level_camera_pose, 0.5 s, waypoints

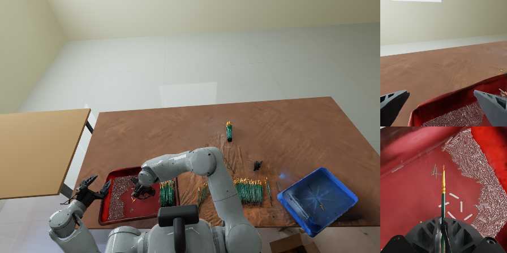R -312 1051 415, -42 91 -5, -80 -35 49, 4. L -487 934 441, 28 28 92, 96 1 -30, 79. Camera 1152, -2 76 65, 100 3 0
R422763354458591495420465549004 L378734360528528592596501470079

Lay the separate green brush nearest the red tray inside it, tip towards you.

R422771354463591480407466515000
